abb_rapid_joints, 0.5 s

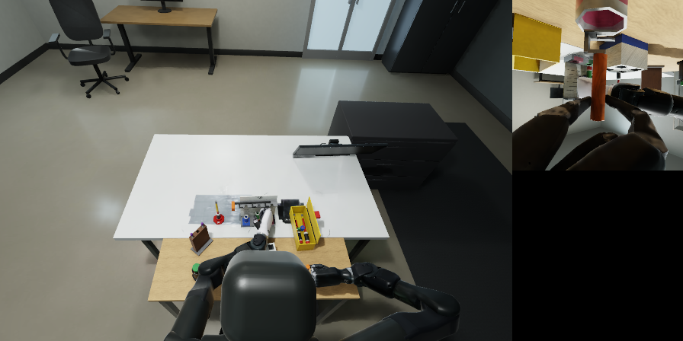R joints -48 -77 79 -18 -102 12 -51, 319 -188 135, 68 61 -41, -68 73 -4, 15, tips 5 102 174, 6 138 191, -8 97 125, -27 96 127, -46 98 126. L joints -57 5 -63 36 116 5 -34, 600 22 70, 60 52 -61, 64 -76 -1, 20, tips 37 100 156, 39 145 166, 39 104 106, 57 107 99, 74 111 95. Camera -47 37 1144, 66 0 -75, 3 -100 3
T_ROB_R: MoveAbsJ [-48.0,-77.1,79.2,-17.5,-101.8,11.9,-51.4], vmax, fine, tool0;
T_ROB_R: g_MoveTo 15.2;
T_ROB_R: Set_thumb [5.2,102.1,174.2];
T_ROB_R: Set_index [6.4,137.7,190.9];
T_ROB_R: Set_middle [-7.5,96.7,125.4];
T_ROB_R: Set_ring [-27.0,96.2,126.8];
T_ROB_R: Set_little [-46.2,98.4,125.6];
T_ROB_L: MoveAbsJ [-57.5,5.0,-63.1,35.7,115.7,5.2,-34.4], vmax, fine, tool0;
T_ROB_L: g_MoveTo 19.9;
T_ROB_L: Set_thumb [36.5,99.9,156.2];
T_ROB_L: Set_index [39.3,145.0,165.5];
T_ROB_L: Set_middle [38.5,104.0,105.5];
T_ROB_L: Set_ring [57.4,106.6,99.3];
T_ROB_L: Set_little [73.6,110.8,94.7];

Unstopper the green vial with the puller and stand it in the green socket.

T_ROB_R: MoveAbsJ [-47.8,-76.9,78.9,-17.5,-102.1,11.9,-51.5], vmax, fine, tool0;
T_ROB_R: g_MoveTo 0.0;
T_ROB_R: Set_thumb [5.2,101.4,174.6];
T_ROB_R: Set_index [6.4,137.6,190.9];
T_ROB_L: MoveAbsJ [-56.9,4.5,-63.2,36.5,116.6,5.4,-34.3], vmax, fine, tool0;
T_ROB_L: g_MoveTo 0.0;
T_ROB_L: Set_thumb [36.5,99.6,156.3];
